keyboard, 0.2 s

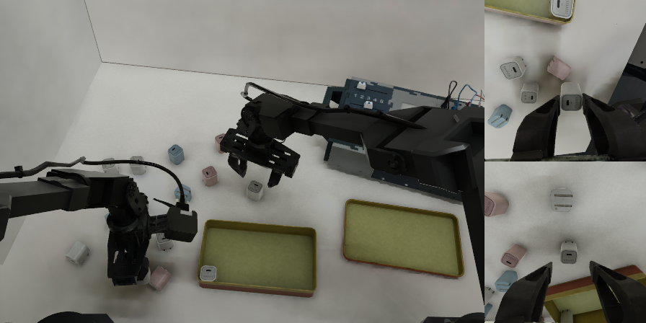R 30 749 474, 0 100 0, 90 0 -43, 52. L -184 729 275, -1 98 -19, 7 -19 -98, 29. Camera 820, 0 82 57, 100 0 0

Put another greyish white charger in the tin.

L> d22 w3 k2 e1 x15
